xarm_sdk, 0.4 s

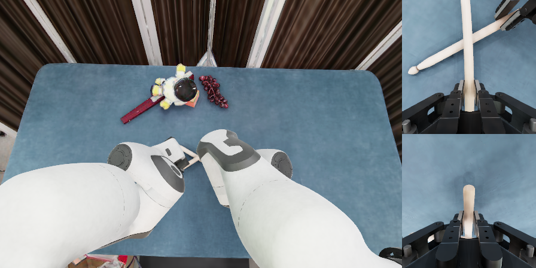R 445 -59 45, 21 37 -91, -88 47 -1, 14. L 432 72 44, 20 -31 -93, -83 -56 1, 14. Camera 227 -4 870, 38 1 -93, 7 -100 2
right.set_servo_cartesian([445.4, -59.4, 45.1, -179.6, 25.1, -118.1])
right.set_gripper_position(141)
left.set_servo_cartesian([432.3, 71.7, 43.6, 179.3, -21.3, -55.4])
left.set_gripper_position(140)

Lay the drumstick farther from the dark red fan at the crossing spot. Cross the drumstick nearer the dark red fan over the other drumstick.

right.set_servo_cartesian([454.3, -57.9, 29.7, -179.7, 25.0, -118.0])
right.set_gripper_position(3)
left.set_servo_cartesian([438.4, 74.1, 37.5, 180.0, -22.3, -56.1])
left.set_gripper_position(0)
